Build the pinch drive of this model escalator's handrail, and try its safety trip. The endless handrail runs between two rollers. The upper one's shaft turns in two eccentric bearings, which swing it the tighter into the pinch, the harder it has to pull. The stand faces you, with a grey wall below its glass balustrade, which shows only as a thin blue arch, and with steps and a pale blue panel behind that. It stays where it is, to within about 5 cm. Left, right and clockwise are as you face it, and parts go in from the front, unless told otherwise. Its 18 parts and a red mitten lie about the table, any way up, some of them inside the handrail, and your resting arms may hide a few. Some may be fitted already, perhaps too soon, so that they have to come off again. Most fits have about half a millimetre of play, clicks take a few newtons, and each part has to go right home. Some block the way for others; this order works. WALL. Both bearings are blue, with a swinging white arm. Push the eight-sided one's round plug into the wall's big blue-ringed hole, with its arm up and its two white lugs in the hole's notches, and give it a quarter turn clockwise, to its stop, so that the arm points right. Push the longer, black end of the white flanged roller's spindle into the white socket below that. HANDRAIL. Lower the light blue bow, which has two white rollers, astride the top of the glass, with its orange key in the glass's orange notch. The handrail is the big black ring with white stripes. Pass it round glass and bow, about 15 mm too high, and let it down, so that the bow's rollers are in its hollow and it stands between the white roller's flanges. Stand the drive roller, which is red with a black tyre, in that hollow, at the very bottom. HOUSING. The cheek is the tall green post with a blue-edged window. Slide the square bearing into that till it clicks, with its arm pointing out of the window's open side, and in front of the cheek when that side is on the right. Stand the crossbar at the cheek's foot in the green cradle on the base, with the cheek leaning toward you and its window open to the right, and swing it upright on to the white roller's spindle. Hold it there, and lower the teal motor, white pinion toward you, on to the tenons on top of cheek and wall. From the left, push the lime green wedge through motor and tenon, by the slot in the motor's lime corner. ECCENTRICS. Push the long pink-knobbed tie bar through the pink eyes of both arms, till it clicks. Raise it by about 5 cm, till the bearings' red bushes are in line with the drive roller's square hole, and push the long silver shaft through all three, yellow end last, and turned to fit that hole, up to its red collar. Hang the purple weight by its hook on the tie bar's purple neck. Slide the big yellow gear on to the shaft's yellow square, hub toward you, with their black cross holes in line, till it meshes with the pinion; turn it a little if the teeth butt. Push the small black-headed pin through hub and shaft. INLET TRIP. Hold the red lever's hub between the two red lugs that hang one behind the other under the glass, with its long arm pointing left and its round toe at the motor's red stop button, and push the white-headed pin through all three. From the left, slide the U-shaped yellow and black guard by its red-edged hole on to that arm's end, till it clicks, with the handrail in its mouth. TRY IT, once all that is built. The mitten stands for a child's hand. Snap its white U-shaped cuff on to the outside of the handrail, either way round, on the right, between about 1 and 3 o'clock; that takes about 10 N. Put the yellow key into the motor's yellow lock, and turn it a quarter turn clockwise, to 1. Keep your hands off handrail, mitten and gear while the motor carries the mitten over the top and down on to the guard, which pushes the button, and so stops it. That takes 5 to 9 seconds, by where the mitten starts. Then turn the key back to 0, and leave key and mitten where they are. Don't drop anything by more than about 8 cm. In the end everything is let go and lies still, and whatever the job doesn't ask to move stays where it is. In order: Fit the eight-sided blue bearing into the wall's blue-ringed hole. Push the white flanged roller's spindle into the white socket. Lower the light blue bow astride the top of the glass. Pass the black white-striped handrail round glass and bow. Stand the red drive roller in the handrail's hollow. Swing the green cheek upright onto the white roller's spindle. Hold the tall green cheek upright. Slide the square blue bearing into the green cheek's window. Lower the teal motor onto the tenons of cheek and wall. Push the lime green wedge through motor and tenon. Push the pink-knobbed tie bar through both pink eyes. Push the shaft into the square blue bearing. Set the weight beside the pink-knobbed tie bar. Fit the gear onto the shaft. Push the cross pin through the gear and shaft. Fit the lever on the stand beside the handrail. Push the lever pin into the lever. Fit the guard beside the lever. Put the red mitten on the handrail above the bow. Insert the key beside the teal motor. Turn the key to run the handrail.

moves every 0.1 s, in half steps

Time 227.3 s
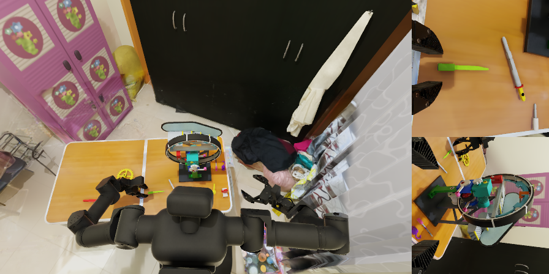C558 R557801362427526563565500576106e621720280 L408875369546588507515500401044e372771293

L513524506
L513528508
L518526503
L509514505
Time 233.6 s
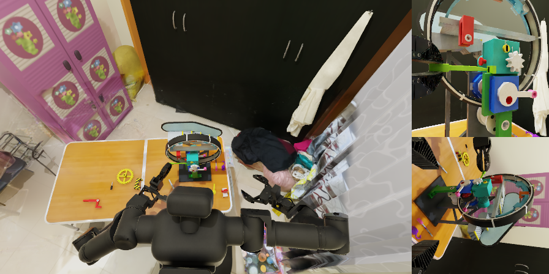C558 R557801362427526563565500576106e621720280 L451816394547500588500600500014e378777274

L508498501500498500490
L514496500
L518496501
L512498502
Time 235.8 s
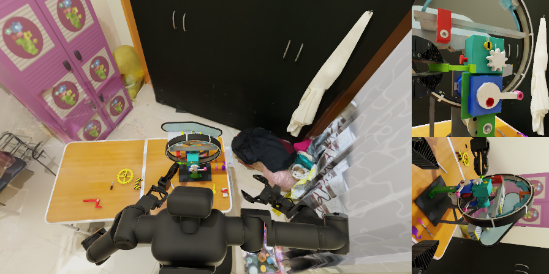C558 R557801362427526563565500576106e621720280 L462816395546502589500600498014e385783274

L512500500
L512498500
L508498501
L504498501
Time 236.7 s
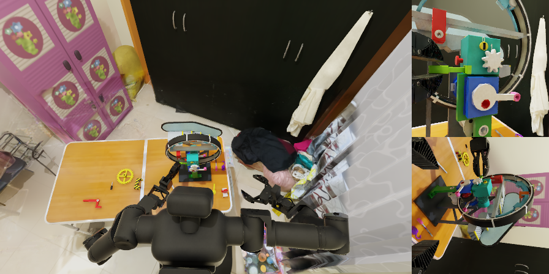C558 R557801362427526563565500576106e621720280 L464815395546502589500600498022e386784275

hold
hold
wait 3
L485500504
L469500507
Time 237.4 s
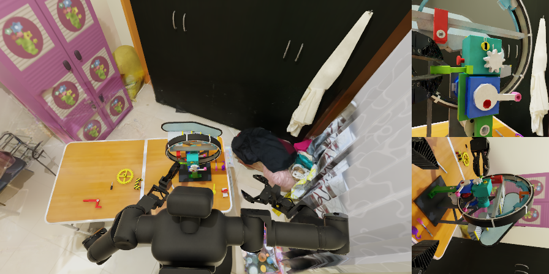C558 R557801362427526563565500576106e621720280 L462815395547502588500600498022e385783275

L460500510
L460502508
L477502505
L492502501
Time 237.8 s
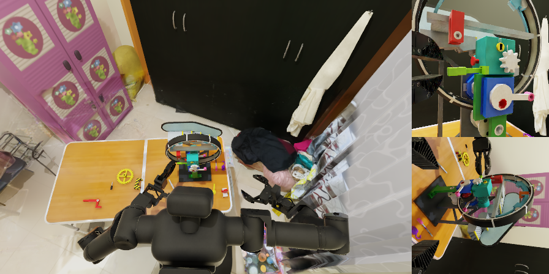C558 R557801362427526563565500576106e621720280 L457815397546502589500600498022e382781276

L500502498500500500478
L500502500500500500478
L500502500500500500486
hold
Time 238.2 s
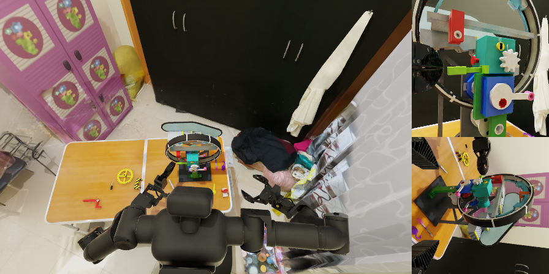C558 R557801362427526563565500576106e621720280 L457816397546502589500600498000e382781276

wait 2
L506500499
L512500500
L516500500
L518498503
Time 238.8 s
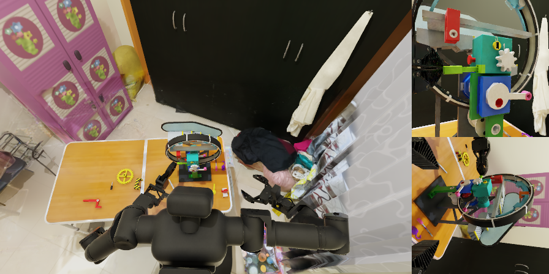C558 R557801362427526563565500576106e621720280 L459816397546502589500600498000e383782276

L518498501
L520498501
L518498503
L518496503
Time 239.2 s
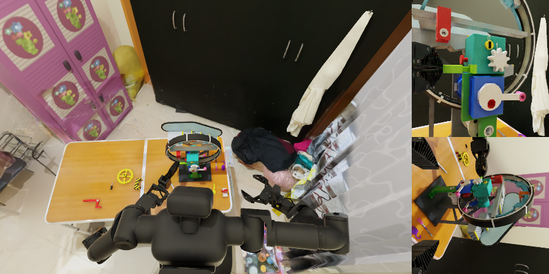C558 R557801362427526563565500576106e621720280 L463816397547502589500600498000e386784276

L514498502
L512498502
L510498502
L510500502
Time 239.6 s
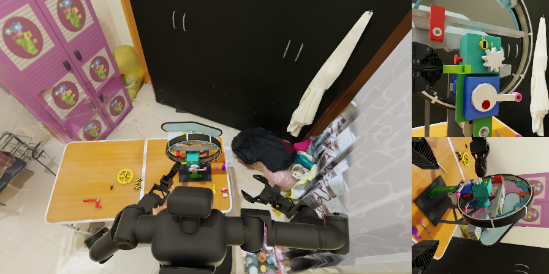C558 R557801362427526563565500576106e621720280 L465816397547502588500600498000e387785276

L512500502
L512500502
L506498501
L504498501
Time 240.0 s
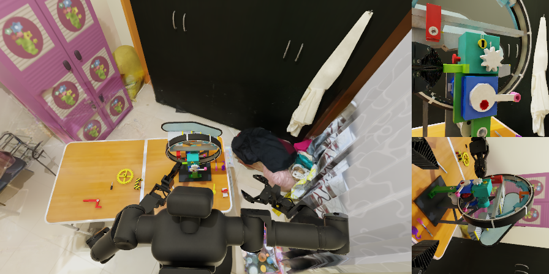C558 R557801362427526563565500576106e621720280 L466816397546502589500600498000e388786276

hold
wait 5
R498504500501498496460 L496500499
R494510499503494492460 L490500498
R488520502509484481460 L473500490
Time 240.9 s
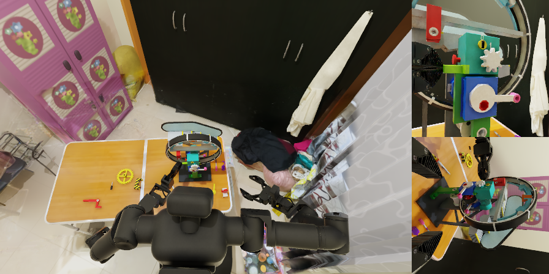C558 R556803361425529560561495579076e621720281 L466815397547501588500600498000e387785276

R483532504514476472460 L459502479
R480538511520472463468 L457504465
R476546512521468457478 L462502456
R473546520523464455489 L464500458491498495540
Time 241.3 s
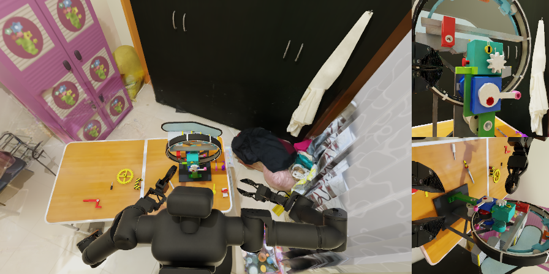C558 R552812361424542549541473587039e621723283 L460815391547501588500600499000e382780272

R470546524525462455500 L463498464484500487540
R467546529525462455500 L460492470477500480540
R467546531525462453500 L458490473470500473540
R466544537525460453500 L456484473465502466540
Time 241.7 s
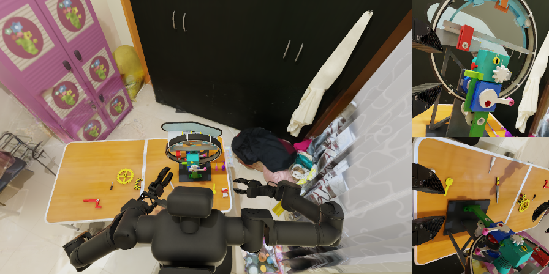C558 R546826366432564534495449586036e620729289 L451813383549510587520595477057e372767269

R463544541525460455500 L450482472461504464540
R462546547525462455500 L446480471459504463540
R464546547523462455500 L446482469457502463528
R462546551523462455500 L446482469457502463516
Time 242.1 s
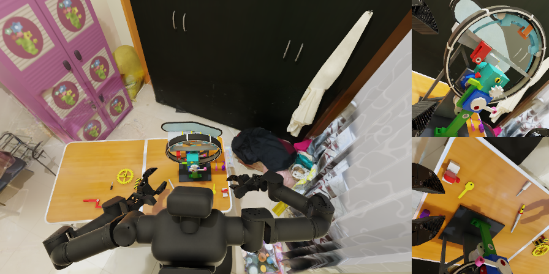C558 R540838374449581529452445568036e618740299 L442808377556521580546573449102e363749269

R463546555523462455500 L444484467455504463506
R463548559523462455500e460578561 L438486470455502463500
R466552562523462455500e450578561 L437486472457500463500
R464552563523462457500 L441486475459500463500
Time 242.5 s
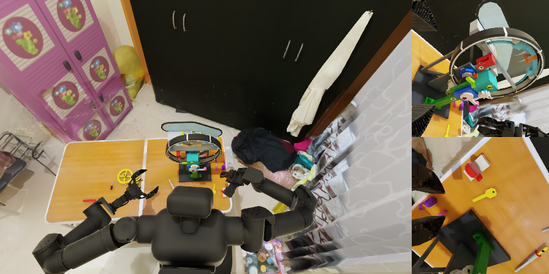C558 R534849386471590532418459540036e609755312 L432804370567527569560535428106e363741262

R467554568521462455500 L445488475461500466500
R469550572521464455500 L451490478466500471500
R469548572521464457500 L458492481469500475500
R474544565518468462500 L472498488480500485500
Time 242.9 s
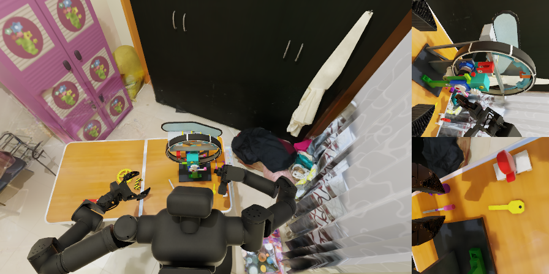C558 R527859401491591541402485511036e595764327 L424801365574527562564504423106e363737259

R479538559515472466500 L481502493491500495500
R488526541510482477500 L488504496
R492514523504492486500 L492504501
R500506510503498494500 L496504501
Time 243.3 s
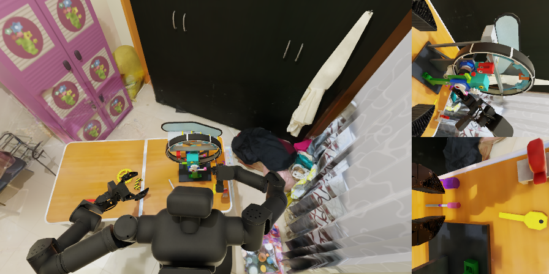C558 R525864408499589546400499499036e586766334 L423801365574527561563501423106e363736258

R499500504 L496504499
L496504499
L496504499
L498504500
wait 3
R501516508
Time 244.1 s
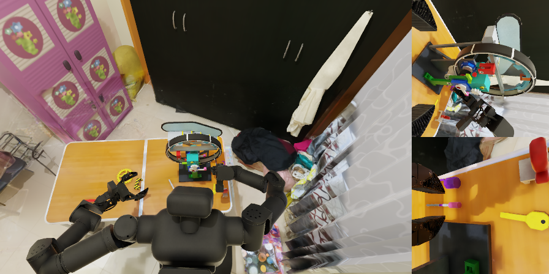C558 R525864409499588547400499499036e585767334 L422801365574528561564501423106e363736258

R500530514
R499550522
R498562528
R502540516
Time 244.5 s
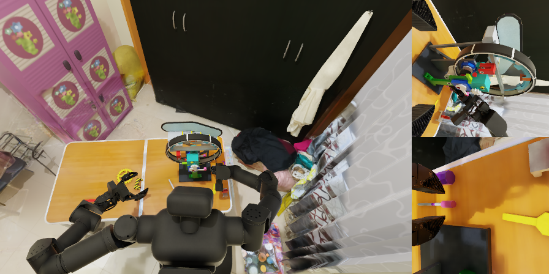C558 R524873413498588547400499499036e579769336 L422801365574528561564501423106e363736258

R502528512
R499532518
R500528512
R501518506
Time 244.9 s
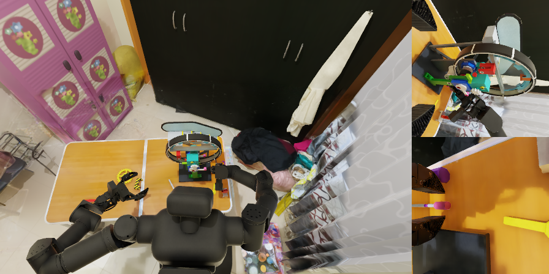C558 R525879416499588547400499499036e575771337 L422801365574528561564501423106e363736258

R497508504
R498504500
R498502500500500500464
R498500500500500500464
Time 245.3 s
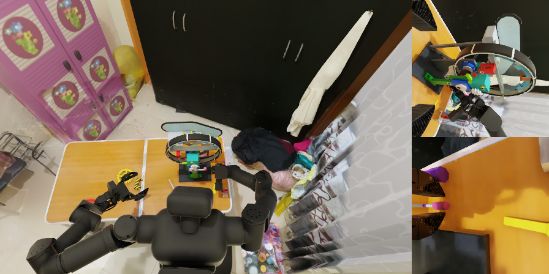C558 R525879416499588547400499499025e574772338 L422801365574528561564501423106e363736258

R498500500500500500475
R498500500500500500488
R498500500500500500488
R498500500500500500488
R498490498
R500480498
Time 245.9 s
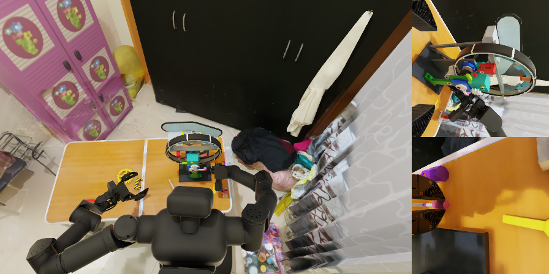C558 R524879415499588547400500499013e575771337 L422801365574528561564501423106e363736258

R501452492
R502428486
R498430486
R498444490
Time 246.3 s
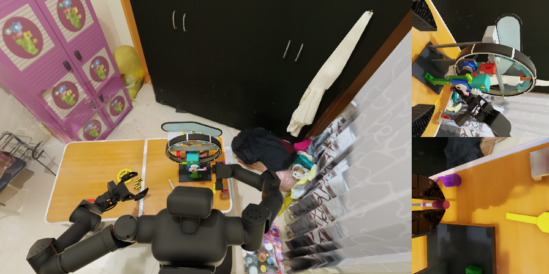C558 R525868413500588547400500499013e581768336 L422801365574528561564501423106e363736258

R501470496
R500488502
R502496500
hold
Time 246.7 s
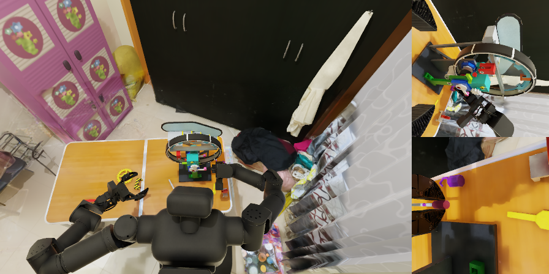C558 R524864412499588547400500499013e583766336 L422801365574528561564501423106e363736258

R504498503
R504498503
hold
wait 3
R499498492499500504490
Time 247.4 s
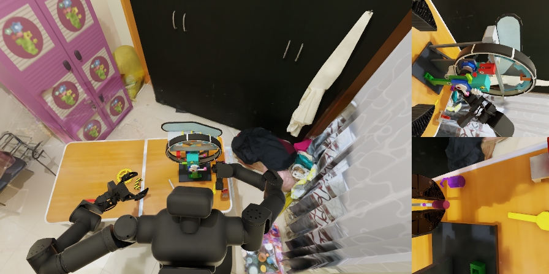C558 R525864412499588547400499499013e584766336 L422801365574528561564501423106e363736258

R497494481499500508490
R489486450499500520490
R483478425499500530490
R483474398498500542490
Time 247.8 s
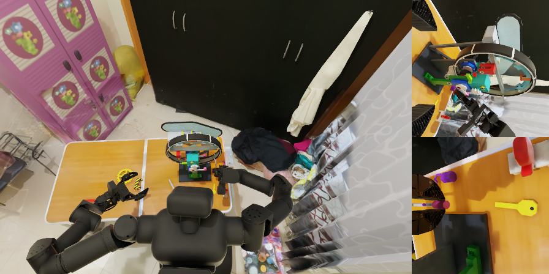C558 R522860401483587547402481499013e594764327 L422801365574528561564501423106e363736258

R477466387498498550490
R480462380498500554490
R476458377497500560490
R477458385497500560490
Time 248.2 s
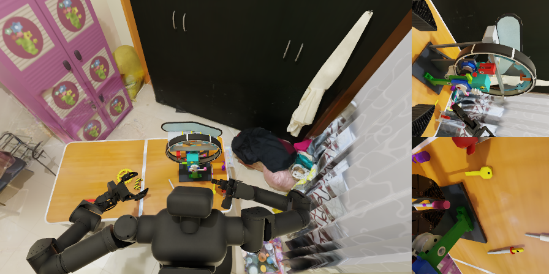C558 R516850379447571547419441498013e609758308 L422801365574528561564501423106e363736258

R480460394497500560490e536474421
R480462406495500560490e522484437
R484464417495500560490
R484462435497500558490
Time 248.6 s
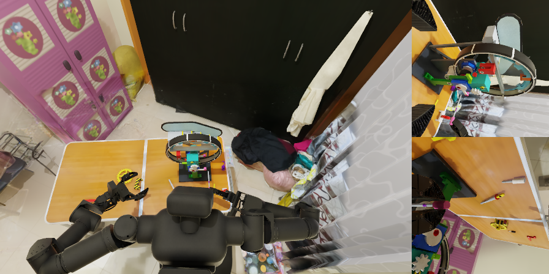C558 R511838362420539546455411498013e614755297 L422801365574528561564501423106e363736258

R485468441495500556490
R484470457496500552490
R483474465497500546490
R486480486497500534490
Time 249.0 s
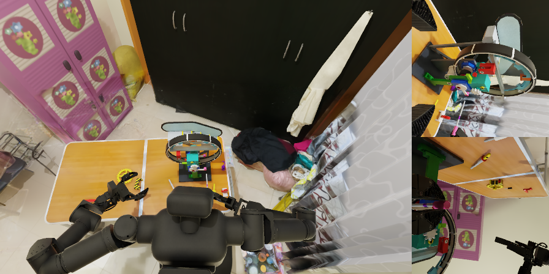C558 R508831355411510545488401498013e612759295 L422801365574528561564501423106e363736258

R488490496496500526490
R492494513500500514490
R495500521
R497498518
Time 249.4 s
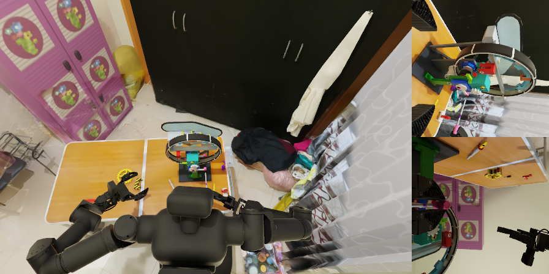C558 R507829357411500545500400500013e609763296 L422801365574528561564501423106e363736258

R498500510e497508495
R497502504
hold
R496502497
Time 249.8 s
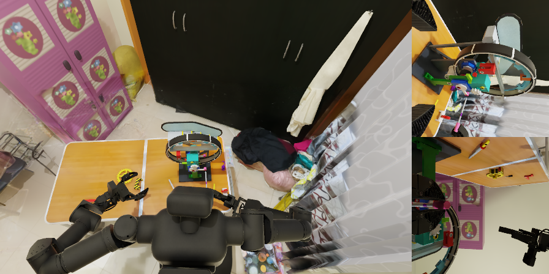C558 R507829358411500545500400500013e609764296 L422801365574528561564501423106e363736258

R497502495
R497500495
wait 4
R498502502
R495504503498502500490
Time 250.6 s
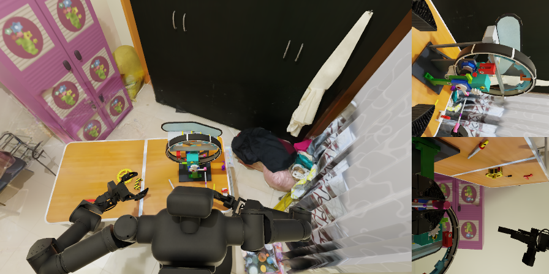C558 R506829358411500545500400500013e609764296 L422801365574528561564501423106e363736258

R497504508
R498500512
R502500516
R501498520
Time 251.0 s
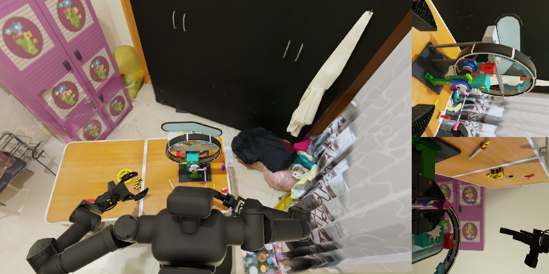C558 R506830359411501546500400501013e608765297 L422801365574528561564501423106e363736258

R500498514
R500498512
R502500512
R502500514
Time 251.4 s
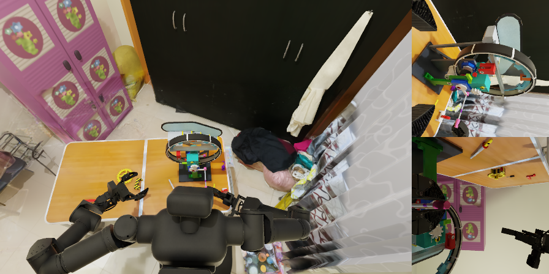C558 R506830362411501546500400501013e608765298 L422801365574528561564501423106e363736258

R500500514
R500500514
R500500510
R501500506
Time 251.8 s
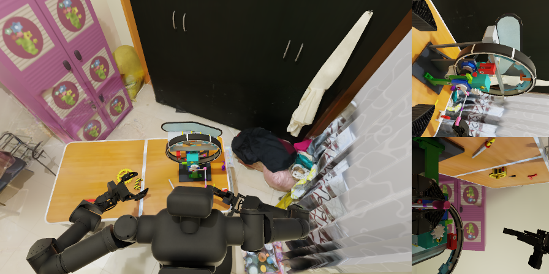C558 R506830363411500546500400500013e607766298 L422801365574528561564501423106e363736258

hold
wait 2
R500500514
R498500524
R499500534
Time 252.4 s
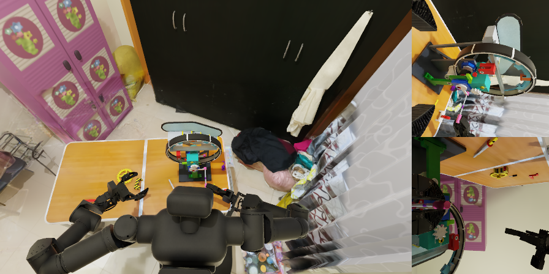C558 R505830367411500546500400501013e607767300 L422801365574528561564501423106e363736258

R500500540
R500500542
R500500542
R500500526
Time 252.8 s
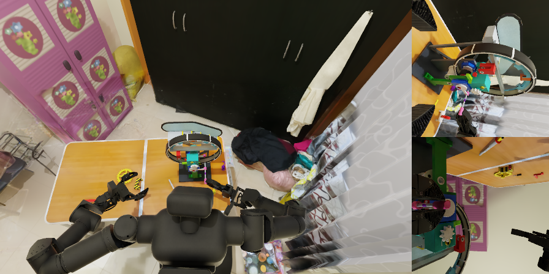C558 R505830374411500546500400501013e605768303 L422801365574528561564501423106e363736258

R501500522
R500500524
R500500524
R501500518
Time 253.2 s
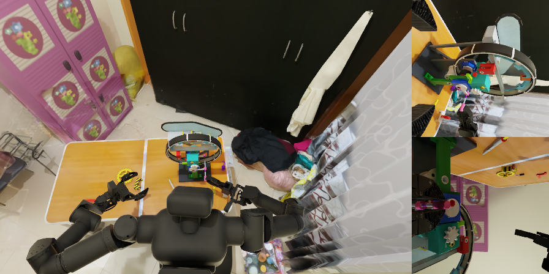C558 R505830378411500546500400501013e603769305 L422801365574528561564501423106e363736258

R502500516
R500500514
R500500514
R500500514
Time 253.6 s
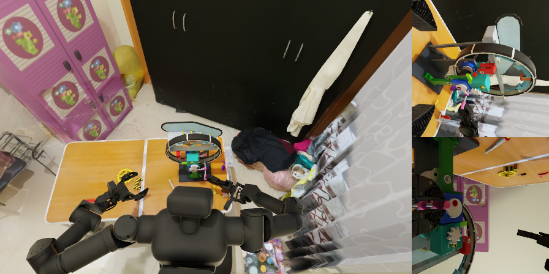C558 R505830381411500546500400501013e602769307 L422801365574528561564501423106e363736258

R500500514
R501500508
R501500504
hold
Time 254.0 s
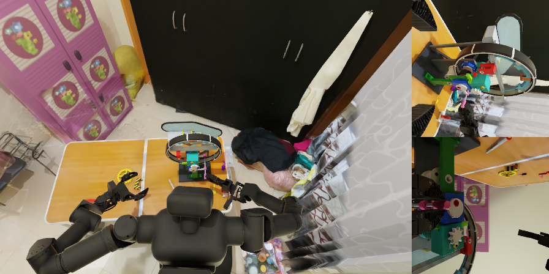C558 R505830382411500546500400501013e602770307 L422801365574528561564501423106e363736258

hold
hold
hold
hold
R501500504500498500490
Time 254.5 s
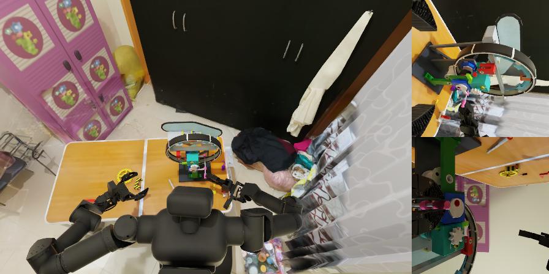C558 R505830382411500546500400501013e602770308 L422801365574528561564501423106e363736258

R501500506500494500490
R500500514
R499500518
R498500510
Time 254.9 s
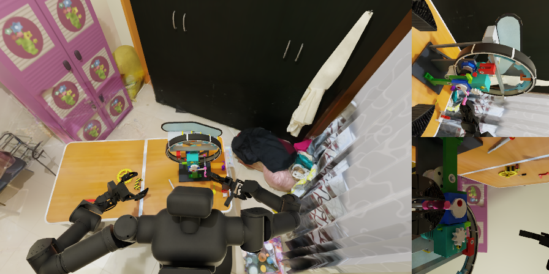C558 R505830385410501544500400501013e600770310 L422801365574528561564501423106e363736258

R498500510
R498500510
R498498512
R499500508
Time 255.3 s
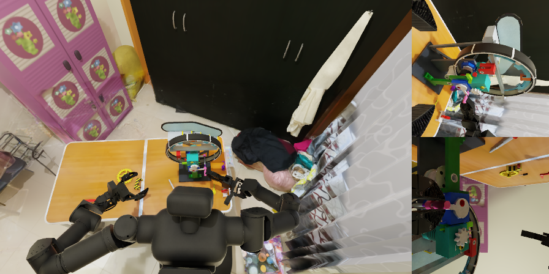C558 R505830387410501544500400501013e600771312 L422801365574528561564501423106e363736258

R499500508
R498500510
R498500512
R499500506
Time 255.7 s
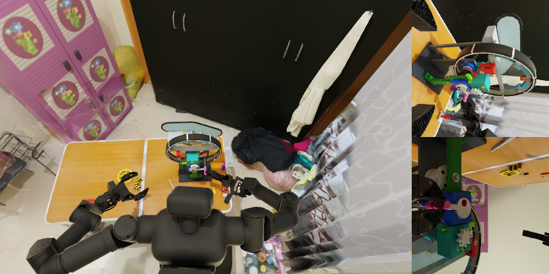C558 R505830389410500543500400501013e599771313 L422801365574528561564501423106e363736258

R499500504
hold
hold
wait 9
L502504500500502502460
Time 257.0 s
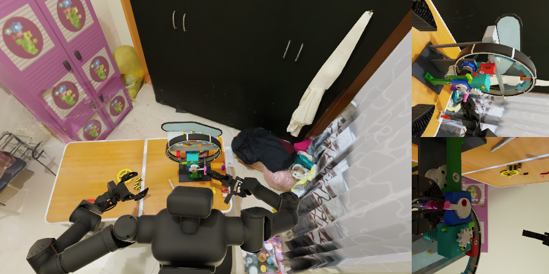C558 R505830389410500543500400501013e599771313 L422802365574528561563501423104e363736259

L506510499501506506460
L516526498504518517460
L526538500504528525460
L534550501505536533470
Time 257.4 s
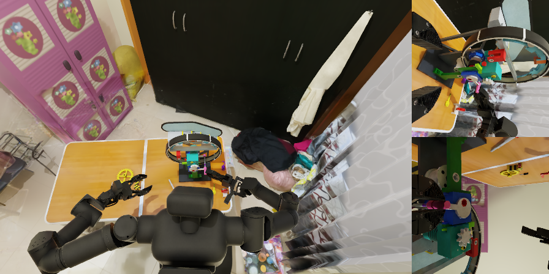C558 R505830389410500543500400501013e599771313 L427809364578538550550510414054e360736266

L536556502508540538481
L538558502508544540491
L540564500508546542500
L544564503510548542500
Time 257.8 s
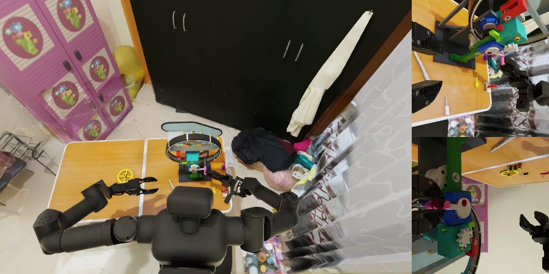C558 R505830389410500543500400501013e599771313 L435822363576560526513526404041e358734285

L544564501510546542500
L545564499508546542500
L547564497508548542500
L547564497508550542500
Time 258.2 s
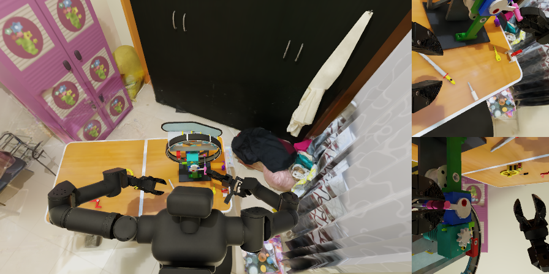C558 R505830389410500543500400501013e599771313 L443837363558581508471529409040e361731311

L547564495507548544500
L546568491507548544500
L548566489506550541500
L544564491506546539500
